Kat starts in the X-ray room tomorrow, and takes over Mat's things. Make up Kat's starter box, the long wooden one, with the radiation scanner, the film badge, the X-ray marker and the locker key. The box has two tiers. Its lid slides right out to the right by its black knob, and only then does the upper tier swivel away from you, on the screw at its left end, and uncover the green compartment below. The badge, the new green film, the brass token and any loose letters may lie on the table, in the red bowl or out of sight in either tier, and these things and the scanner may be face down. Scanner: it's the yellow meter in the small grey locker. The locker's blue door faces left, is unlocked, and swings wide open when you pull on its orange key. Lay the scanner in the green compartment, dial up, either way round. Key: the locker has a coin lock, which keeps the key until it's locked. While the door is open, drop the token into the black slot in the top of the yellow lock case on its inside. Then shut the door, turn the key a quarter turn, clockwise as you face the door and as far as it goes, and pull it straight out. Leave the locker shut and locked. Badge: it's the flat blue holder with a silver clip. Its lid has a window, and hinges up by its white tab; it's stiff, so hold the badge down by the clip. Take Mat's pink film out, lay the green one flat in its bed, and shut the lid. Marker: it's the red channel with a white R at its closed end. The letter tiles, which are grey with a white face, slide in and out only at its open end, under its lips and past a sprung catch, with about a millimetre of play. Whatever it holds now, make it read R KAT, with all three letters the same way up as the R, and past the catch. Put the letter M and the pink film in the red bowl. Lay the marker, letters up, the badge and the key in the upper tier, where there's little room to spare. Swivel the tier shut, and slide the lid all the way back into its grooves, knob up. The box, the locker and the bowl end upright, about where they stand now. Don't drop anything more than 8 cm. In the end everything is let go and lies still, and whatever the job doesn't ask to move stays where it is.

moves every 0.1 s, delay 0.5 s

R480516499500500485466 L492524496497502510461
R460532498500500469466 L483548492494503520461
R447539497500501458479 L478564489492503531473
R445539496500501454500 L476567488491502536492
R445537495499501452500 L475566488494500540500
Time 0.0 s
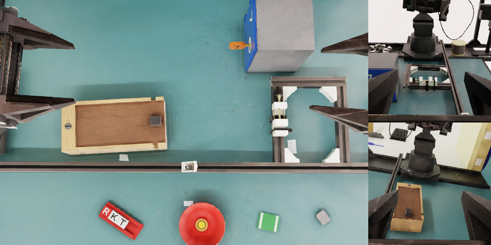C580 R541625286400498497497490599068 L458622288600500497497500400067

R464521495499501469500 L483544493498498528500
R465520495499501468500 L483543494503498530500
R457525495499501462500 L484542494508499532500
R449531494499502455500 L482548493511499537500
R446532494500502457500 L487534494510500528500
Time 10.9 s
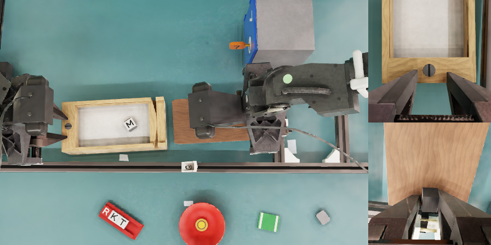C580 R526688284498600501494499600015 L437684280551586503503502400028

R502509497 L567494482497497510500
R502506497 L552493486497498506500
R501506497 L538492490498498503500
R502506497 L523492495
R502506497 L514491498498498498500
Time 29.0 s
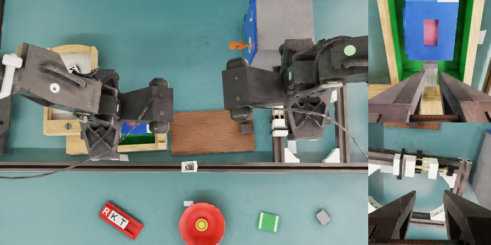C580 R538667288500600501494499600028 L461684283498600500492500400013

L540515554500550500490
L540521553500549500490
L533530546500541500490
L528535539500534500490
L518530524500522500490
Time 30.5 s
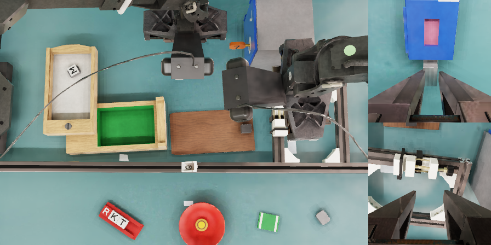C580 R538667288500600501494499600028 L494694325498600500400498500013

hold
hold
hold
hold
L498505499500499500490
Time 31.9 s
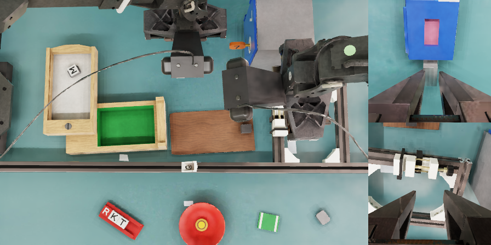C580 R538667288500600501494499600028 L494695326501600501400501498013

L495508497
L497505498
L496505498
L495505498
L496506499
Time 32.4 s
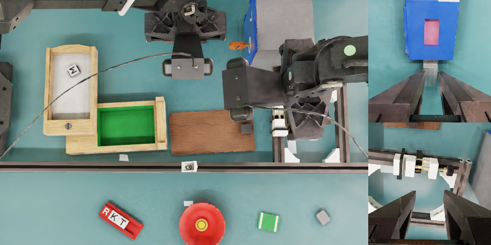C580 R538667288500600501494499600028 L494698326500600501400500498013

L496505499
L497504498
L498501498
hold
hold
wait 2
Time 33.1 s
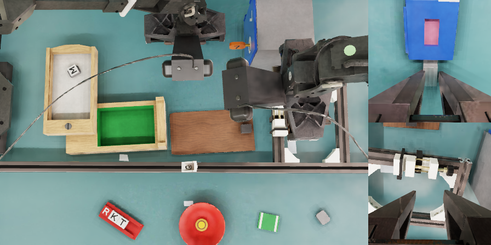C580 R538667288500600501494499600028 L493699326499600500400499498013

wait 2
L499501499500500500514
L500500500500500500512
L500499500500500500509
L502499500
L502499500
hold
L502498500
L502499500
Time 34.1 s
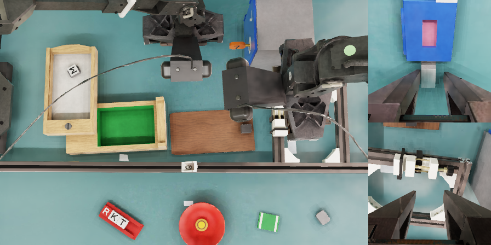C580 R538667288500600501494499600028 L493700326498600500400498497024

L502498501
L502498501
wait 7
L501491500
L499483500
L500470496
L503457494
L505447477
L506444461500501498500
L507451444499503498500
L508458436499503497500
L508468432499503497509
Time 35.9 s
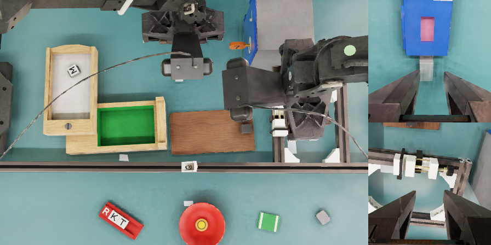C580 R538667288500600501494499600028 L492693325497600499400497496024

L508474430498503498509
L507481430498502498506
L507484429498502498500
L507490428498502498500
L507495428498503499500
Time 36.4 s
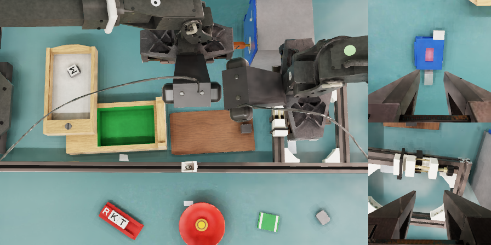C580 R538667288500600501494499600028 L495676303498600499400498497027

L507505428498503500500
L506512429498503501500
L506519431498502500500
L506524432498502500500
L506532442
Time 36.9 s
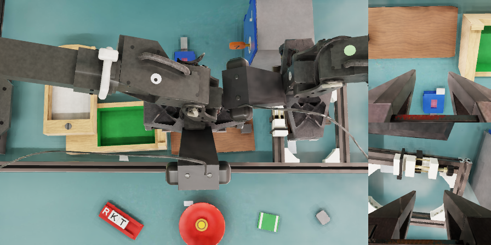C580 R538667288500600501494499600028 L498670272500600496400500499032

L506537451498502500500
L505532470
L503525483
L503513494
L503504497
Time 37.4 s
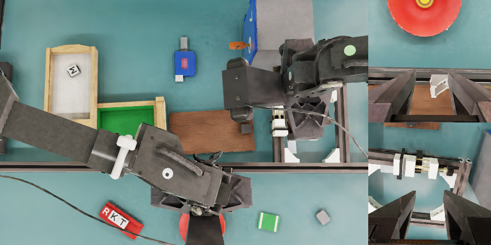C580 R538668288500600501494499600028 L501679243499600494400499501032

R490485512 L502501498
R480471525500501500500 L502499499
R468471538500503500500
R463478545500503500500
R461489548500503500500
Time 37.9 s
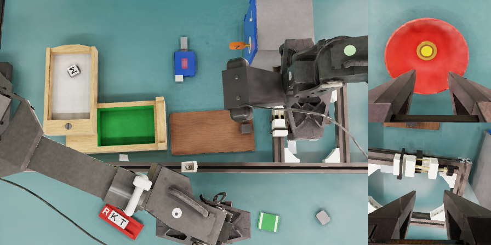C580 R538668288500600501494499600028 L501689235498600493400498502032

R459496549500503500500
R463505544
R468510537500502501500
R477510525
R484509516
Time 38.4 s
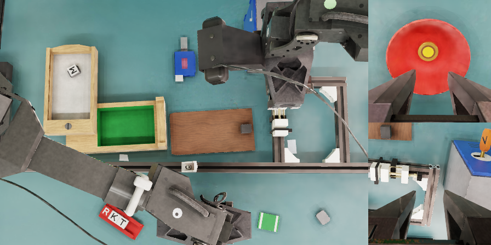C580 R527658303500600501496499600028 L502689235499600493400499502032

R490504508
R494500503
R496497502
R497496502
R497497502
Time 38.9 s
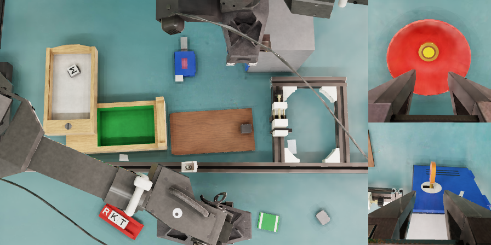C580 R515663317501600501500499600028 L502689235499600493400499502032

R497496501
R498498502
R499499501
hold
hold
hold
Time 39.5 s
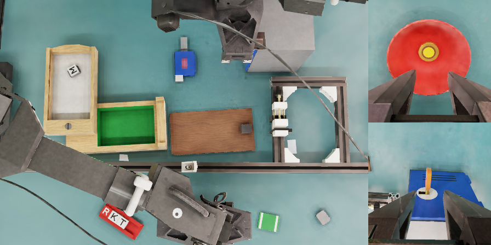C580 R514663317501600501499499600028 L502689235499600493400499502032

hold
R503509500
R507518501
R510524501
R511524501
R508516500
R505514499
R505514499
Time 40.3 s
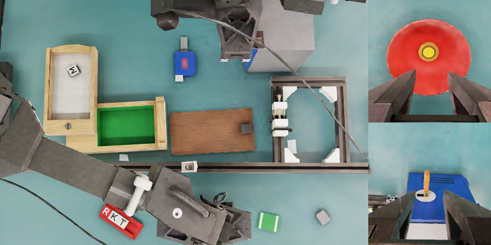C580 R514665318499600501499499600028 L502689235499600493400499502032

R505513499
R504512499
R504513499
R505514499
R505512498
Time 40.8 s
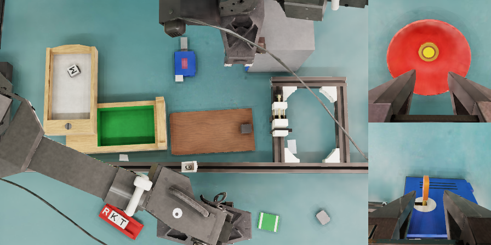C580 R516671319499600501499499600028 L502689235499600493400499502032

R505512499
R505512499
R505511499
R505508498
R504506498
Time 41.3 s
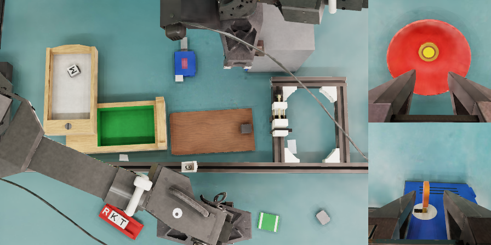C580 R516675319498600501499499600028 L502689235499600493400499502032

R505505498
R505505498
R504505498
R503504499
R502502499
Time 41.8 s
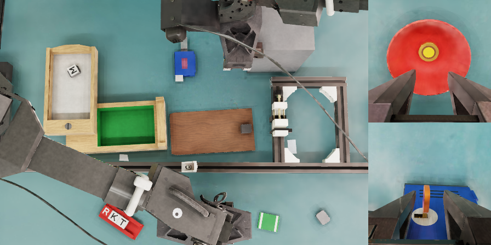C580 R516677319498600501499499600028 L502689235499600493400499502032

hold
hold
hold
hold
hold
hold
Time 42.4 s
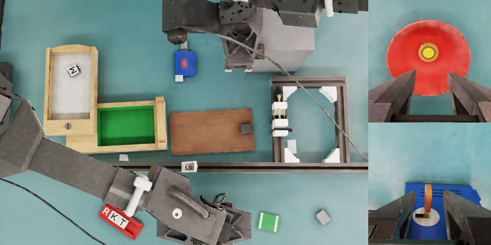C580 R517678318500600501499499600028 L502689235499600493400499502032

hold
hold
R500500500500500500478
R500500500500500500477
R500500500500500500488
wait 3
R500500500500500500506
hold
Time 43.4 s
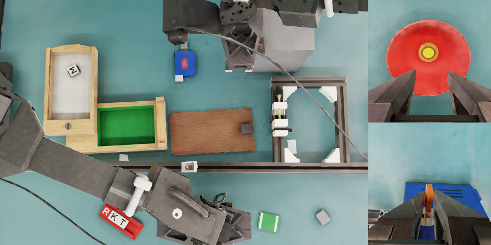C580 R517678318500600501499499600005 L502689235499600493400499502032

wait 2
R491499505500514500500
R482498510500528500500
R477497515500535500500
R476497519500537500500
R479497522500537500500
R481497524501537501500
R485497526501538501500
R487497528500537500500
R490497529500537500500
